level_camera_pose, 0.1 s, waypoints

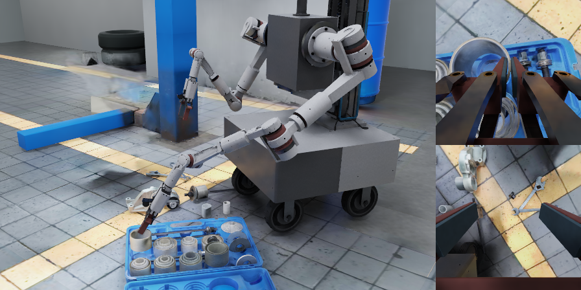R -174 620 2086, -26 96 -10, -32 1 95, 78. L -281 857 1437, -51 86 -2, -4 1 100, 5. Camera 980, 0 34 94, 100 0 0
R457655772474596490468501595078 L430714609449586498496501600005

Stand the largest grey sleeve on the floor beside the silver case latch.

R457655771474596490467501595078 L430713609448586499497500600000
